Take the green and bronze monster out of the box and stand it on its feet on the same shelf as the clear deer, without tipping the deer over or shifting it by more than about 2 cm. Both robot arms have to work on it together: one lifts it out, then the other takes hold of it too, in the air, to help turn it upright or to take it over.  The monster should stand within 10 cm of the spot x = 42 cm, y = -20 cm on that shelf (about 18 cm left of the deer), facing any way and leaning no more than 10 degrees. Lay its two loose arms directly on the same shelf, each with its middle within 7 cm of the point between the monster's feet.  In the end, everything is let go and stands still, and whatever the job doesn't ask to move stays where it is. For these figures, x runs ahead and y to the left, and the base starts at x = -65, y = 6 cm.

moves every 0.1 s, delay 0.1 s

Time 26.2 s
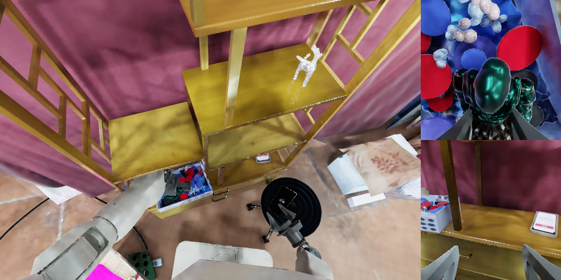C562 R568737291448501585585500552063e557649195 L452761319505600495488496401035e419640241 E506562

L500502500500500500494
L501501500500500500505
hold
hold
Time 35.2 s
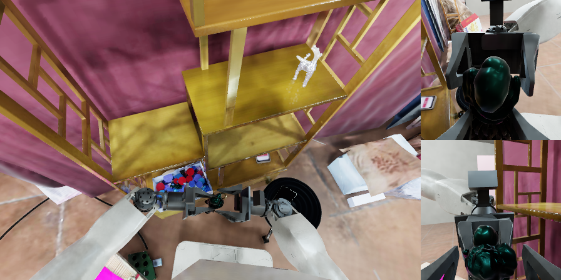C562 R504664286405470510509503600063e585645182 L503673285597526499499501400036e394627199 E506562

R500502499
R500502500
R500502500500501500494
R500502500500501500494
R499502499500500500489
R500502499500500500489
R500502499500500500489
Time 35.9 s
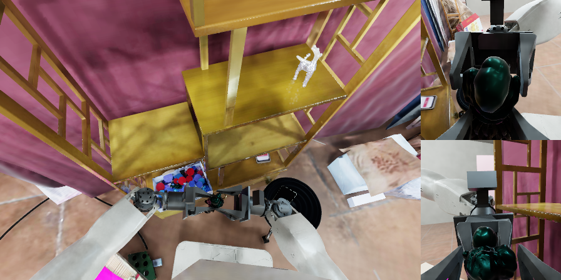C562 R503664286405470510510503599051e585645182 L503673286597526500499501400036e394627199 E506562

R500502500500500500489
R501502500500500500489 L501501498
R501502500500500500489 L501501498
R500502500500500500489
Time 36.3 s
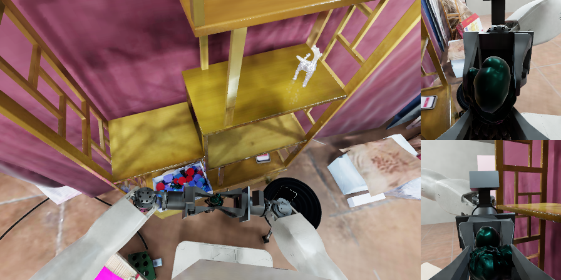C562 R503664286405470510509503600037e585645182 L503673286596526499499501400036e394627199 E506562

R500502500500500500489
R501502500500500500494
R501502500499500500494
R500502499499500500494
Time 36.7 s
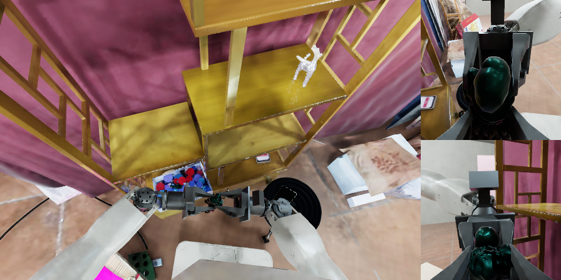C562 R503664286405470510509503600036e585645182 L503673286596526499499501400036e394627199 E506562

R500503499500500500505
R501503500
R501502500
hold
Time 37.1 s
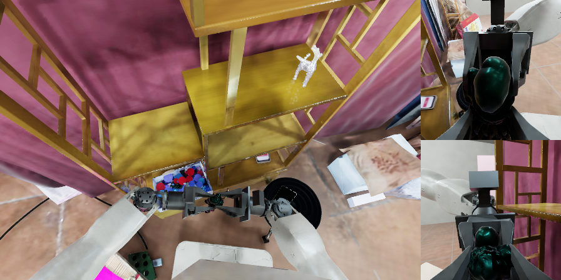C562 R503664286405470510509503600036e585645182 L503673286596526499499501400036e394627199 E506562

hold
R500502500
R500502500
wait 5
L500502500500500500516
L500502500500500500516
L499503501499499501512
L497505502
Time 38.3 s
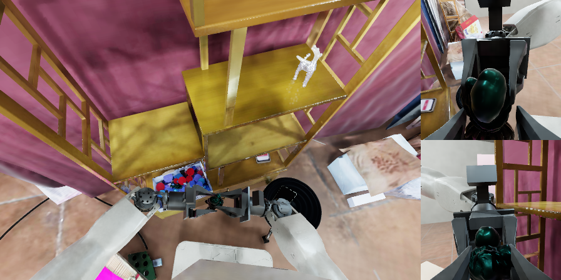C562 R503665286405471510509503600036e585645182 L504672285597525499498502400050e394627199 E506562

L498504501
L498504501
L498505501
R510503499 L485501501
R520506499 L471497501
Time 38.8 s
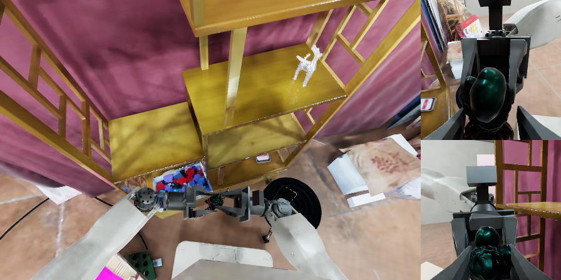C562 R503664286405470510509504599036e586645182 L503671285597525499499501400051e392625199 E506562

R525495504499504497500 L465502501501499504500
R527484509499508495500 L465510499502499509500
R522478507500508496500 L472512499502499509500
R517477506500508496500 L480515499502498510500
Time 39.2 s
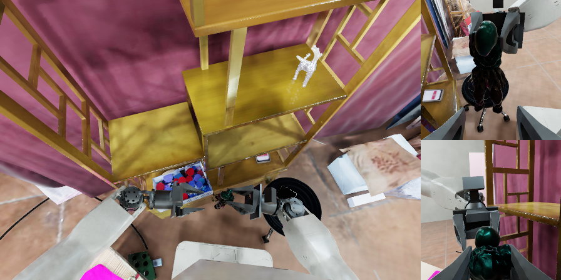C562 R513660289405473517517503599036e590643179 L493671286596529502501504400051e387621197 E506562

R516475508499508495500 L484520501503497512500
R516471508500508495500 L485521501504497513500
R518472510500509495500 L485521502504497513500
R519473511499509495500 L484522503504496514500
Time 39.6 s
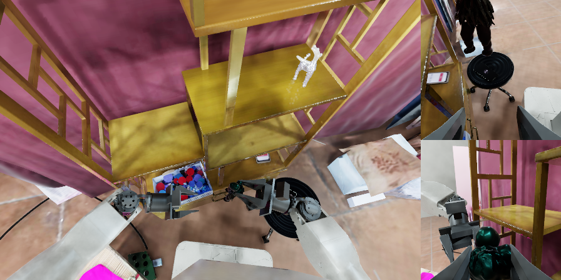C562 R519648293407479529529503596036e594640173 L488677286590543507504509400051e384618196 E506562

R517472510500509495500 L485521503504496513500
R517472509500509495500 L485520502503497513500
R517472509499509495500 L485521502503497513500
R516471510499509495500 L485521503504497513500
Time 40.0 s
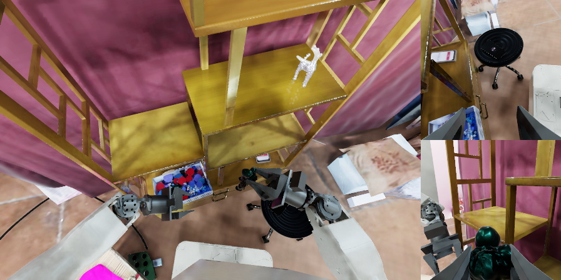C562 R527636298410486542542502591036e597638169 L483684288581557515507516402051e383616195 E506562

R515470511499510495500 L485521501504497513500
R514470510499511496500 L485521501503497513500
R514470510499511496500 L485520502503496513500
R513470510498511497500 L485521503504496514500
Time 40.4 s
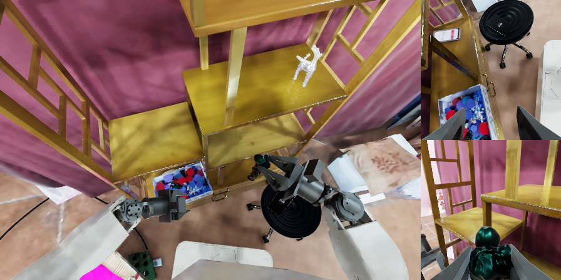C562 R534624303417493556556502583036e598636166 L478691289569569522508523403051e382615194 E506562

R512468511498512497500 L485521503505497514500
R510469510499511497500 L486520502504497513500
R510468511499511497500 L485520504504496513500
R512468512498512497500 L484521504504496513500
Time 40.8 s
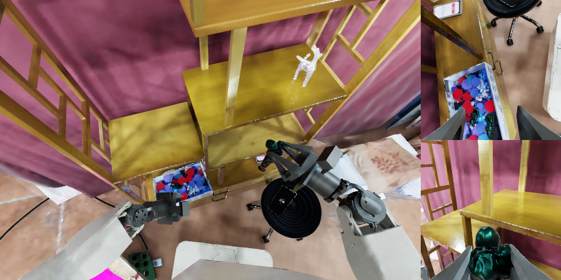C562 R539613307427499568568502573036e596637165 L473698290554578530507531405051e383615193 E506562

R511467512499512498500 L486520504504497512500
R510466512499512498500 L485523505503496513500
R511466512498513497500 L483525507503496514500
R511466512499512497500 L484524508503496513500
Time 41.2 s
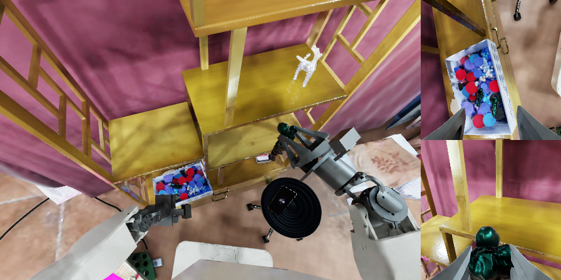C562 R544601312440506580580503560036e592639169 L468705291539585536504537407051e384617194 E506562

R511466512500511498500 L482527510501497512500
R511467513499512498500 L480532512499497512500
R511466513499512497500 L479534514499496513500
R506476508501507499500 L480533516496497510500
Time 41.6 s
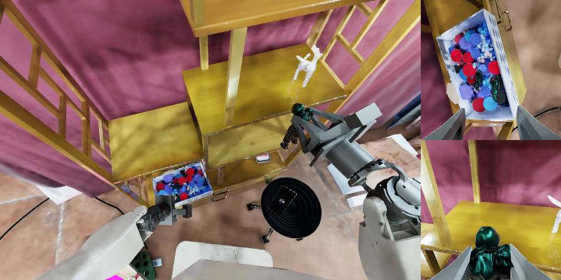C562 R549590316455512588589502545036e587644178 L462716294523589538502539408051e388621197 E506562

R501489503 L483533516493499506500
R501500501e510499500 L482534519492499505500
R502503501e514498499 L485522517496498504500
R501502500 L487522517495499503500
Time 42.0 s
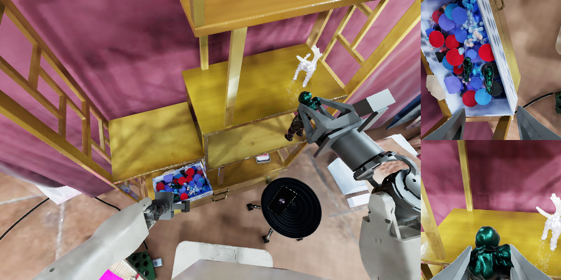C562 R550585318458511590591502542036e585645183 L456729299514594530500531405051e392627204 E506562

R501502501 L487528513492500503500
L484534514490499504500
L488522516494499503500
Re512499500 L490517516496499502500
